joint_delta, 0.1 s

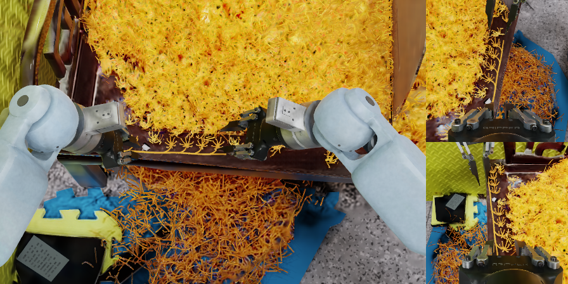R joints -38 63 -3 91 -9 -35 -55, 485 -23 65, 23 59 -77, 95 -32 4, 36. L joints 14 -49 27 -83 5 25 68, 488 135 66, 4 -38 -93, -100 3 -5, 18. Camera 114 58 1286, 29 -5 -96, -17 -99 0

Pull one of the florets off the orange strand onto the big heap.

R530507480474487504471499 L473481522533516473527499
